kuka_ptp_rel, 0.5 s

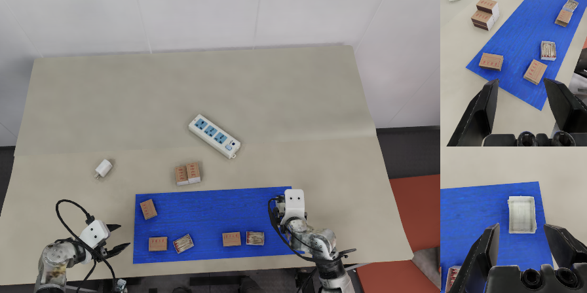R joints -31 -41 7 -9 94 68 -57, 327 -172 63, 61 1 -79, 1 -100 0, 49. L joints 19 103 -11 12 -74 -15 -60, 242 264 121, 43 -66 -62, -83 -56 1, 49. Camera 60 19 1020, 44 -1 -90, 0 -100 1

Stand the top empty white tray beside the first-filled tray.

R: PTP_REL {A1 -0.92, A2 1.50, A3 1.41, A4 2.69, A5 -3.78, A6 -1.13, A7 1.65}
R: GRIP(49.9)
L: GRIP(49.9)
